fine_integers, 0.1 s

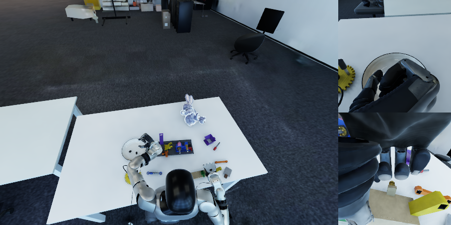R 189 -236 38, 2 -11 -99, -99 -17 0, 48, tips 3 -67 137, 3 -128 134, 13 -77 86, 27 -80 86, 39 -82 70. L 378 225 117, -10 90 -41, 99 10 -2, 44, tips 6 65 137, 2 122 135, 10 78 86, 25 81 82, 38 84 71. Camera -129 50 1011, 66 -4 -75, -4 -100 2
18907,-23639,3775,23419,-19819,1251,4766,269,-6687,13747,307,-12848,13441,1295,-7663,8638,2748,-7951,8618,3944,-8232,7013,37753,22469,11717,-14330,-15621,-8991,4354,580,6504,13660,194,12173,13454,1027,7799,8551,2459,8067,8159,3824,8399,7084

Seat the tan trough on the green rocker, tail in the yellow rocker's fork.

18858,-23862,2942,23398,-19810,1207,5110,273,-6702,13745,315,-12819,13441,1293,-7664,8632,2751,-7951,8631,3944,-8232,7013,37758,22465,11702,-14335,-15600,-8977,4528,595,6560,13646,207,12123,13450,1024,7800,8543,2459,8067,8158,3823,8401,7077
